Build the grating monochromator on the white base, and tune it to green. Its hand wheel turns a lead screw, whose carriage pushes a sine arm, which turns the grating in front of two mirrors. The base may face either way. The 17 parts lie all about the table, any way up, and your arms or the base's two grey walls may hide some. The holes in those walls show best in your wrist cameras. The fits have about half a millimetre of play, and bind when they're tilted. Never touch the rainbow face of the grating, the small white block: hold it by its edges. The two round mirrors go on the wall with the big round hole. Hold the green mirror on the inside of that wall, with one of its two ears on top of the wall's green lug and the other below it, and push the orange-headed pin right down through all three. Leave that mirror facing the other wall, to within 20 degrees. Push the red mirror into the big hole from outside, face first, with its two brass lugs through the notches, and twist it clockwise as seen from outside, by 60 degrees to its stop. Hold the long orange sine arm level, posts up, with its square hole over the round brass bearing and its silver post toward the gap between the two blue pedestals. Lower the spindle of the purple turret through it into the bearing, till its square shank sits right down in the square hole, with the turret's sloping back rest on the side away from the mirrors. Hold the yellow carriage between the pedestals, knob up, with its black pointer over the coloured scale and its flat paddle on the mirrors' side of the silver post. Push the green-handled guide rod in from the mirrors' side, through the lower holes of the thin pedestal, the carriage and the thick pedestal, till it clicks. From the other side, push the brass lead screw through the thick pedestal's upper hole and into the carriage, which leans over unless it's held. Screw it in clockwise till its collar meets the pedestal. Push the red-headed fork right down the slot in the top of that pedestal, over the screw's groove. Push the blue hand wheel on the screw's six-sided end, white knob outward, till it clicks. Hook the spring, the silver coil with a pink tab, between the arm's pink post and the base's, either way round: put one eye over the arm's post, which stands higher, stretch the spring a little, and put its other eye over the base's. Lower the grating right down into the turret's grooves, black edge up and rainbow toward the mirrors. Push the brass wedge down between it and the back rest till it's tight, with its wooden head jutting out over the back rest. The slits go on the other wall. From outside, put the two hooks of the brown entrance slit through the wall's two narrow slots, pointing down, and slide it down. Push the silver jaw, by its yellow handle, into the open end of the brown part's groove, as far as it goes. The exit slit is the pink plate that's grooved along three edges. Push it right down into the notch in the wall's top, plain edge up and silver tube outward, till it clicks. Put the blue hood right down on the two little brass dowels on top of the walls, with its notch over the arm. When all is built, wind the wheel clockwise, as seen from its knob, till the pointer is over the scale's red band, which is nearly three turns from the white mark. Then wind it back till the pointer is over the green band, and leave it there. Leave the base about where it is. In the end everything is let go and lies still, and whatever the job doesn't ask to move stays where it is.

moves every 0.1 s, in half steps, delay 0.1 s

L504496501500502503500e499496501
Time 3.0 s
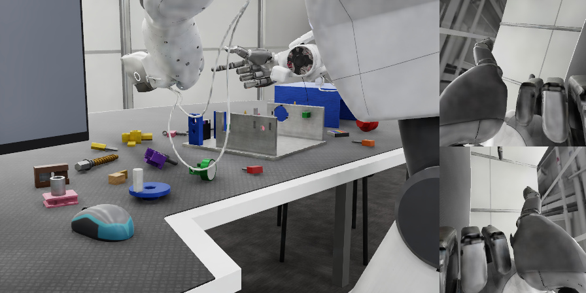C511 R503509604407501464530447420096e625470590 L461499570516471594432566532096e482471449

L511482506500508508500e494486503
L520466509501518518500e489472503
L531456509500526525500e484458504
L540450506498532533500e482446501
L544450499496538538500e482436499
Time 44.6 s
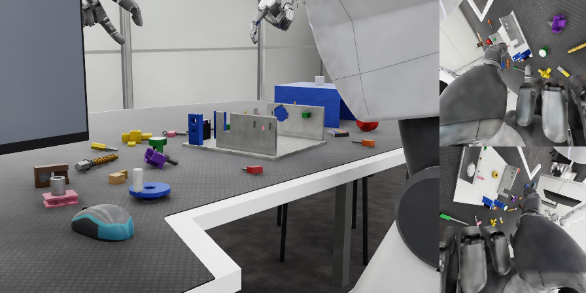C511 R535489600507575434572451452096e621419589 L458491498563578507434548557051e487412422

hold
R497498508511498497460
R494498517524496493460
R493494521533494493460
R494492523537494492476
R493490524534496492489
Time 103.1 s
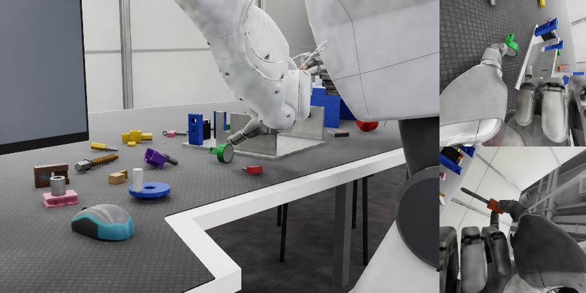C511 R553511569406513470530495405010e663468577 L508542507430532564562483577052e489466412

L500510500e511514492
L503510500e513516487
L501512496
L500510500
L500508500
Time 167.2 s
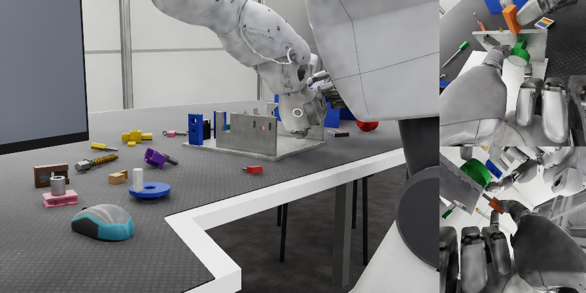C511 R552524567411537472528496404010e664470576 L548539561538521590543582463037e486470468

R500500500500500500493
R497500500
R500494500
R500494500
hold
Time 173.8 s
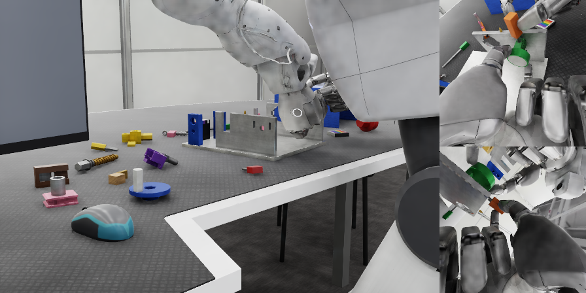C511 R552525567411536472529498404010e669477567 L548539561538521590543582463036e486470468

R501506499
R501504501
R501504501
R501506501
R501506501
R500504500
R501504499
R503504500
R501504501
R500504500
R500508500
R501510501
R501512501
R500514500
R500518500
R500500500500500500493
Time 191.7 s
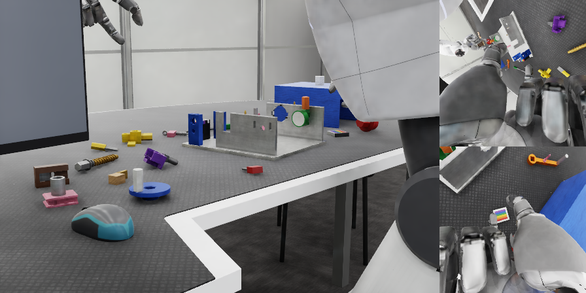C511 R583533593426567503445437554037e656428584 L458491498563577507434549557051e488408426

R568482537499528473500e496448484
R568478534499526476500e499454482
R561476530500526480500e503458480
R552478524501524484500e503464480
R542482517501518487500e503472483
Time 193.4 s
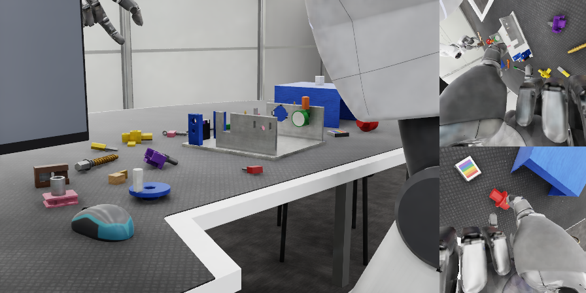C511 R605530602449583522450451571037e656417580 L458491498563577507434549557051e488408426

R501516499
R499516499
R500518500
R501518499
R500516500e489504508
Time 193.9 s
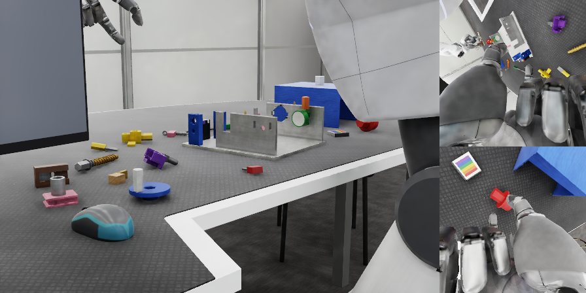C511 R605534602449583522450451572037e654419582 L458491498563577507434549557051e488408426

R500514500e486502508
R500512500
R499512499
R499512499
R500510500
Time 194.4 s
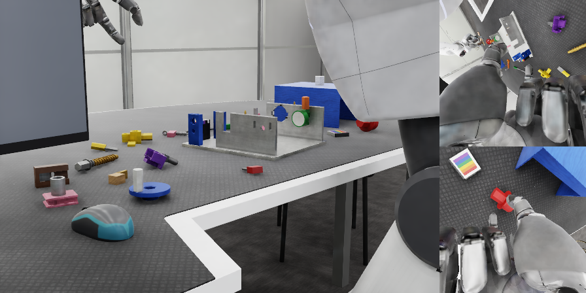C511 R605538602449583522450451572037e652421584 L458491498563577507434549557052e488408426

R500508500
R500508500
R500506500
R500506500e490498504
R500508500e490500504
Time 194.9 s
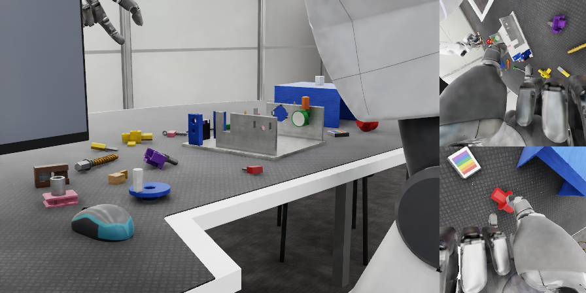C511 R605540602449583522450451572037e652423584 L458491498563577507434549557052e488408426

R500508500
R500508500
R500508500
R500508500
R500508500
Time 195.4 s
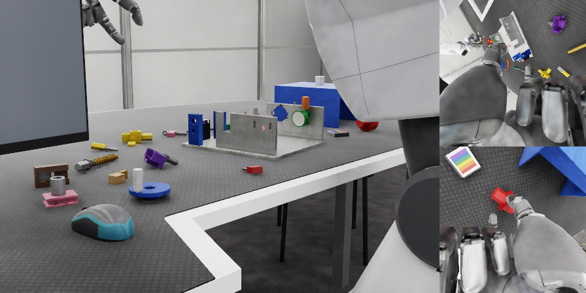C511 R605542602449583522450451572037e651424585 L458491498563577507434549557052e488408426

R500506500
hold
hold
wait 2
R496508501
R492514503
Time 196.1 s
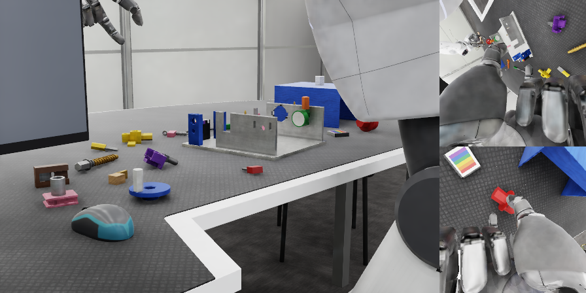C511 R605543602449583522450451572037e651425586 L458491498563577507434549557052e488408426

R492516503
R494514503
R496512501
R494510503
R494510503
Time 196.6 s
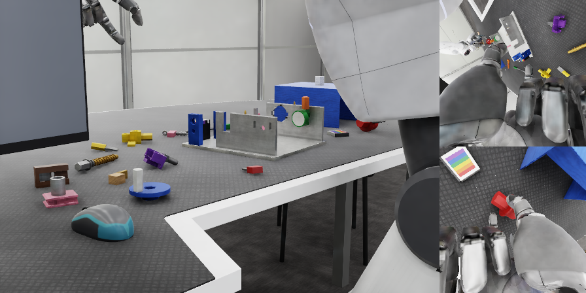C511 R603546603449583522450451572037e649428587 L458491498563577507434549557052e488408426

R496510501
R496508501
R496506501
R496506501500502500500
R496506501
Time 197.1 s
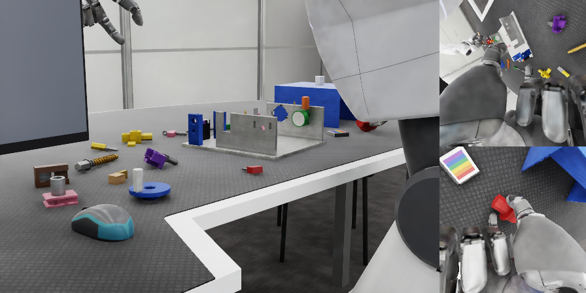C511 R602549603449583522451451572037e647430589 L458491498563577507434549557052e488408426

R497506500
R497506500
R496506501
R497504503
R499504501
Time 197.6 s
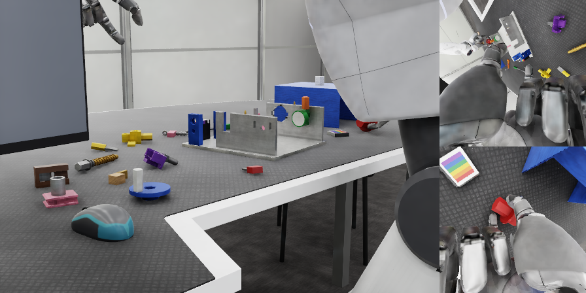C511 R601550604449583522451451572037e645431589 L458491498563577507434549557052e488408426

R496506501
R494506500
R496506499
R497504500e506510500
Re507510499
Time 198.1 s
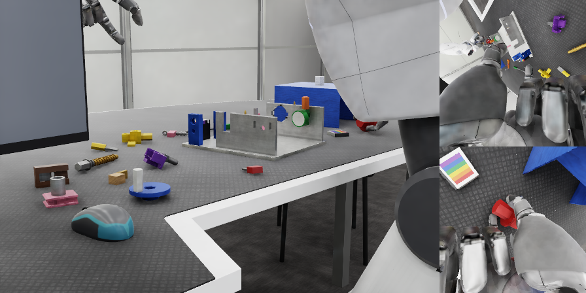C511 R600552604449583522451451572037e644432590 L458491498563577507434549557052e488408426

hold
hold
hold
hold
R500500500500500500471
R500500500500500500471
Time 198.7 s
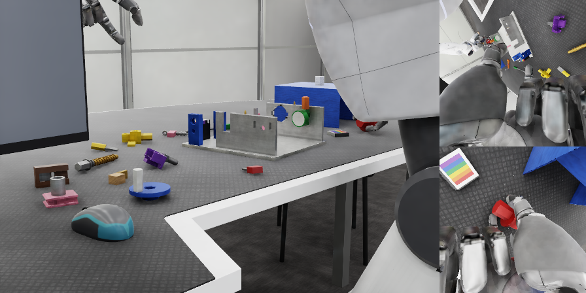C511 R600552604449583522451451572030e645433590 L458491498563577507434549557052e488408426

R500500500501500499491
R500500500501500499491
R500500500500500500491
hold
hold
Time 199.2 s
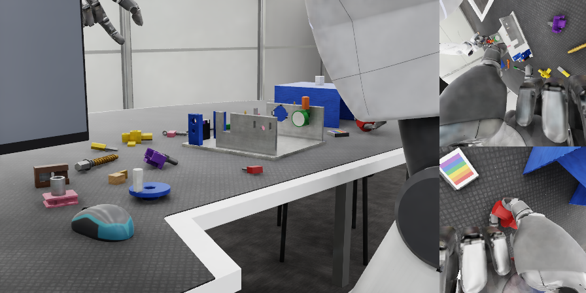C511 R600552604449583523451451572022e645433590 L458491498563577507434549557052e488408426

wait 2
R500488500
R500476500
R500472500
R500472500
R499478501
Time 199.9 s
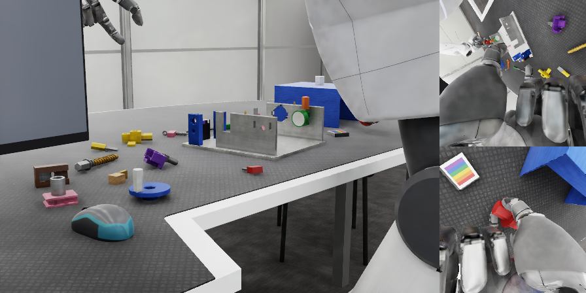C511 R600546604450583523451451572022e648430588 L458491498563577507434549557052e488408426

R499478501e497476494
R500474500e494470494
R499470501
R500470500
R500476500
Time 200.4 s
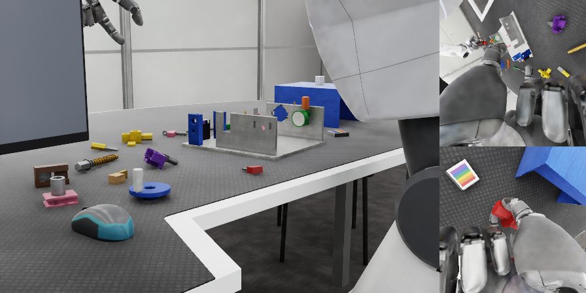C511 R600540604450583523451450572022e649425587 L458491498563577507434549557052e488408426

R499490499
hold
hold
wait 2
R500488500
R500476500
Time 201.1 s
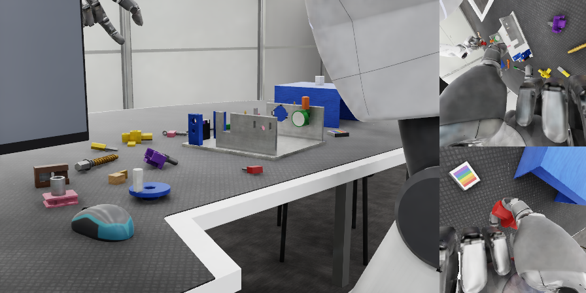C511 R600538604450583523451451572022e649423585 L458491498563577507434549557052e488408426

R499470501
R499472501
R500472500e496472490
R500484500e493480493
R500496500
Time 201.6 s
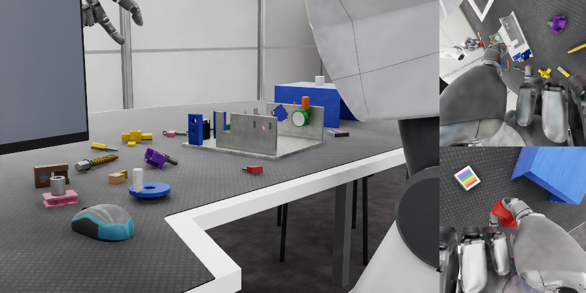C511 R600531604450583523451451572022e650418583 L458491498563577507434549557052e488408426

hold
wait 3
R500498500e501500499
R503498503e506500497
R506496506500502503490e514502494
R508494509501504504490e521504490
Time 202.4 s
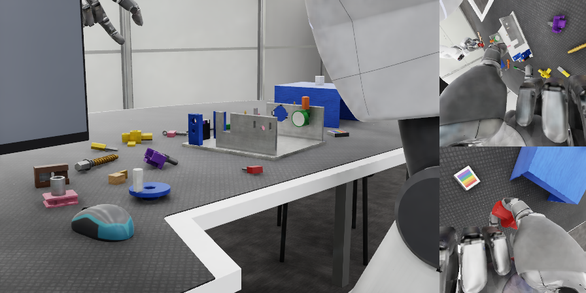C511 R601530604449583523451450572022e651417582 L458491498563577507434549557052e488408426

R510494510503504506490e525506489
R511494511504506507490e531508486
R510494510503506508490e535512485
R508496509504504510490e537518483
R504498504503504511490e540522483
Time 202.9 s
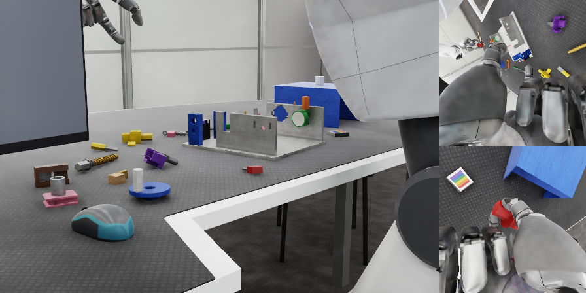C511 R604529607445579528458445573022e659420579 L458491498563577507434549557052e488408426

R496500501501504513490e538528485
R490502496500502514490e538534485
R483504491501500516490e535538485
R472504486500498517490e531544489
R460504483499496518490e525550492
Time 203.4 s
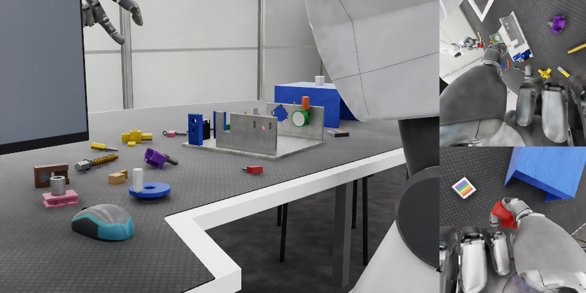C511 R601530606436571530467440572022e668428575 L458491498563577507434549557052e488408426

R449504477499492518490e518552496
R439504473500488520490e510554501
R431500470500486520490e503554506
R422496467503482520490e494552511
R417492462504478518490e484548516
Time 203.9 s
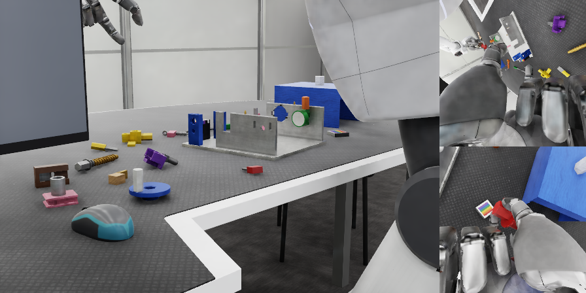C511 R586531600422559523471434569022e671441575 L458491498563577507434549557052e488408426

R414486459506476517490e477544520
R412480457507474516490e470538524
R414476456510472516490e463528528
R418474457511470514490e456516530
R422468462516468513490e452506531
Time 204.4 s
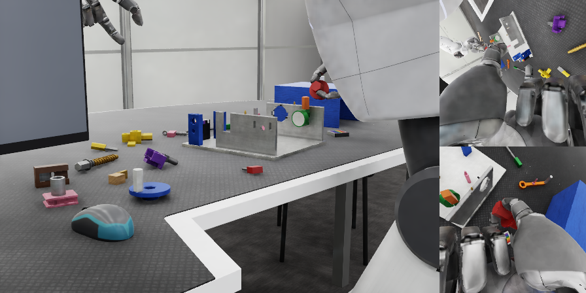C511 R561527589410544504465424555022e663451581 L458491498563577507434549557052e488408426

R431468462518468510490e450500530
R438468463521468507490e450492530
R446470469523468506490e450482527
R456472476524470504490e453474524
R463474483527472502490e455468520
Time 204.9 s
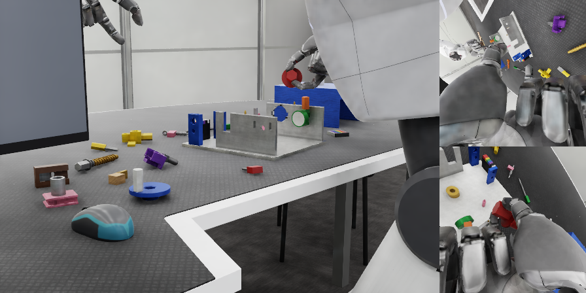C511 R545519581409540487458414530022e652449588 L458491498563577507434549557052e488408426

R469474489527476499490e458462517
R477476494527478499490e463458511
R483478503527478499490e470458507
R487480507524482499490e473458504
R493482510523486497490e477458500
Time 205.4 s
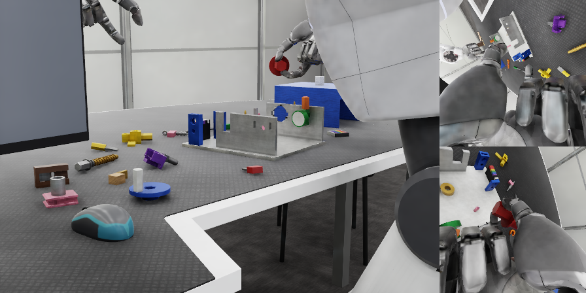C511 R538512580413545478454411500022e642439591 L458491498563577507434549557052e488408426

R496482513523486497490e482460499
R497486514520488497490e486466497
R499488513517492497490e489470497
R500488511513494499490e492476497
R500490511510496499490e494482497
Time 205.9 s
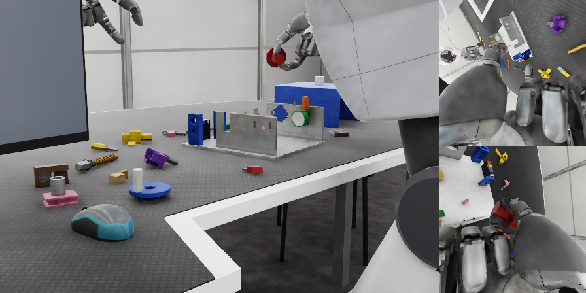C511 R537507583417551478453414480022e638430591 L458491498563577507434549557052e488408426

R500496506504498499490e496490499
Re497496500
hold
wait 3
R496500499503498500490e496502501
R486502497506494506490e490508504
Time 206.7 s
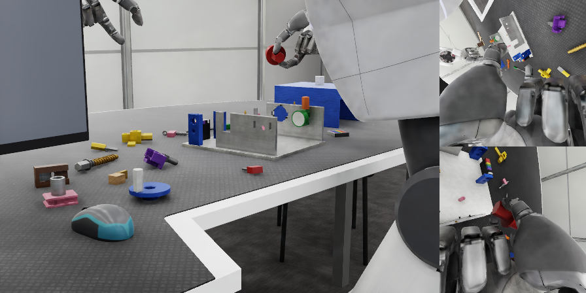C511 R536506584417552478453415475022e636429591 L458491498563577507434549557052e488408426

R473508493507490510490e484518507
R458510486511484514490e475528511
R446510477513480518490e469538511
R439510467513478524490e466548511
R435510457511478528490e465558510
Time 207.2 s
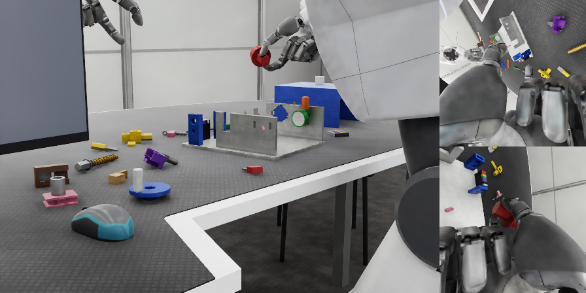C511 R526508580414543471469413462022e631436593 L458491498563577507434549557052e488408426

R434508447510476533490e466566508
R435504440510478535490e469574503
R441500438506480537490e473580498
R448494436503482540490e480584491
R458490440500488540490e486586486
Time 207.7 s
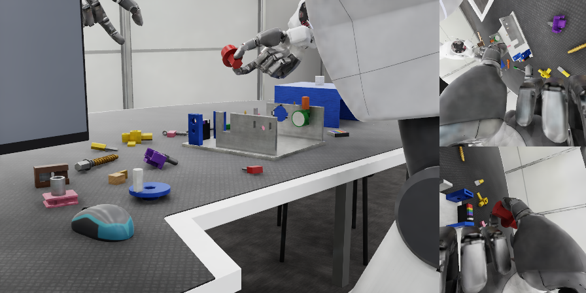C511 R508508566412517456507413452022e623455594 L458491498563577507434549557052e488408426

R468490448500492537490e492584480
R476488456498494535490e497578477
R485488465498498533490e502570473
R492490472498500527490e504560473
R497492480499502521490e506548477
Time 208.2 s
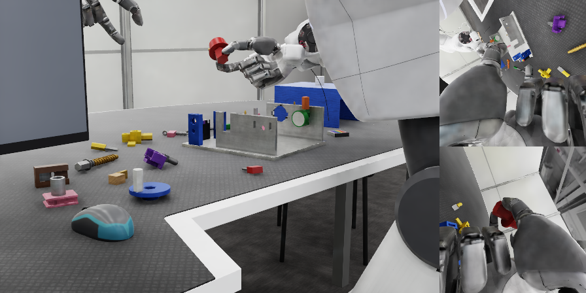C511 R501504554414488451538420453022e622474588 L458491498563577507434549557052e488408426

R500496489499502516490e506534483
R499498493499500510490e503520489
Re501508496
hold
hold
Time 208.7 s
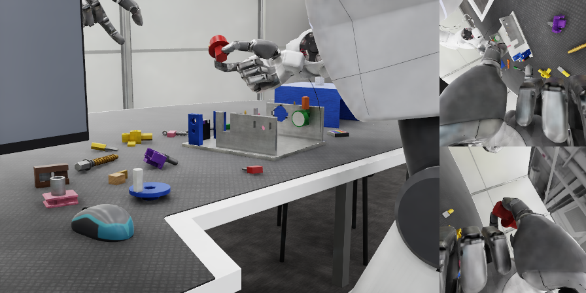C511 R501503551415479452545424454022e623481585 L458491498563577507434549557052e488408427

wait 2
L503500508e499500504
L504500533500496497500e493504518
L513502564500492492500e484510538
L525506591499492484500e479518555
L541510609500492477500e474528568
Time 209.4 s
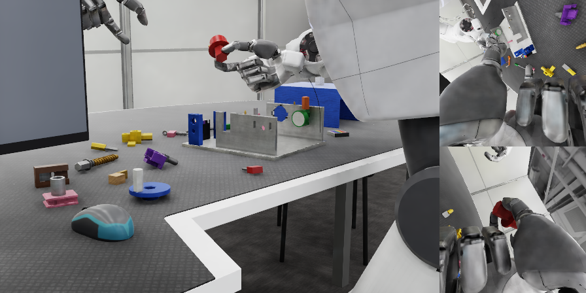C511 R501503551415479452545424454022e623481585 L460491508566574510434552555052e486410432

L559516619500492472500e474536573
L576518622499494467500e477546576
L587518616499496462500e481554572
L590516602499496459500e486556565
L585512582497496463500e490552552
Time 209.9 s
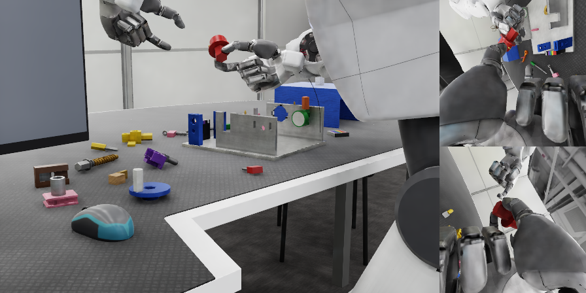C511 R501503551415479452545424454022e623481585 L478494540585551515449570551052e480420450

L568506560497498472500e496542538
L542502534499500482500e497526523
L516502513499500493500e499510510
hold
hold
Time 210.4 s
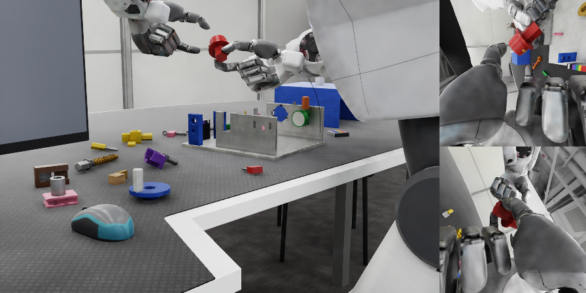C511 R501503551415479452545424454022e623481585 L489495551592535516462578549052e479428457

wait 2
L508502500
L514504503501500499500
L514504503
L511502503
L511502503
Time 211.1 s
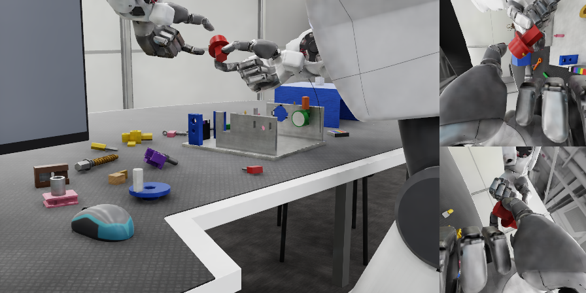C511 R501503551415479452545424454022e623481585 L492496551593534516462578549052e479428457

L511502503501498501500
L508502503
L507502501
L507502501501498499500
L507502501
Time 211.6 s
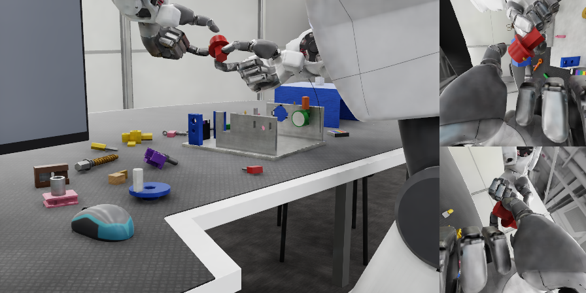C511 R501503551415479452545424454022e623481585 L495496552592535517462578550052e479428457

L507502501
L507502501
L507502501
L508502503
L504502501
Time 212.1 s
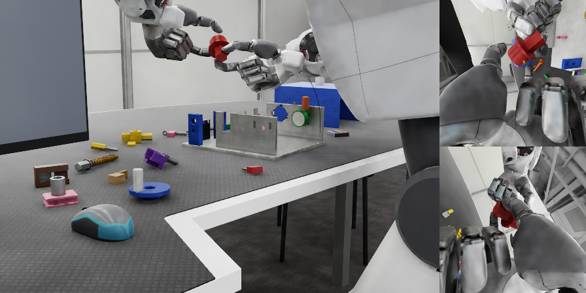C511 R501503551415479452545424454022e623481585 L497497552592534517462578550052e479428457

L504502501
L507502501
L507502501
L507502501
L504502501
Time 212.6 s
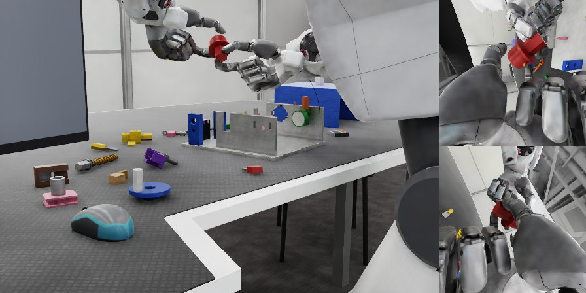C511 R501503551415479452545424454022e623481585 L498497552592534517462578550052e479428457

hold
hold
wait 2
L500500500500500500472
L500500500500500500472
L500500500500500500489
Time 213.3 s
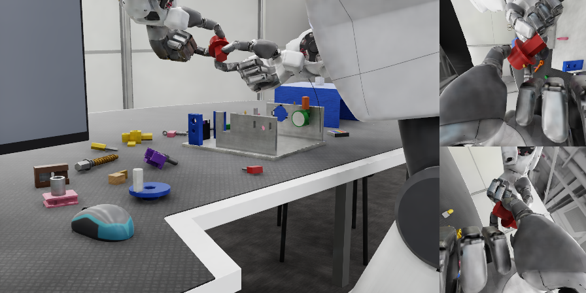C511 R501503551415479452545424454022e623481585 L499498552592534517462578550037e479428457

L500500500500500500492
L500500500500500500492
L500500500500500500492
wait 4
R500500500500500500520
R500500500500500500520
R500500500500500500512
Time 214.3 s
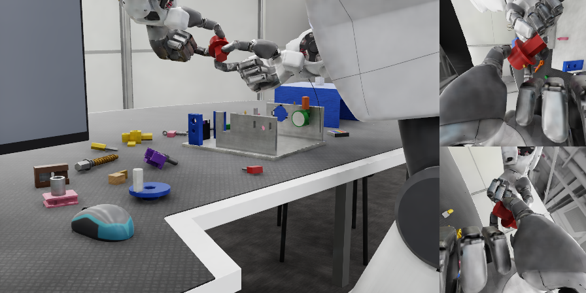C511 R501503551415479452545424454030e623481585 L499498553592534517462578550037e479428457

hold
hold
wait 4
R511502506
R521504513
R524508516
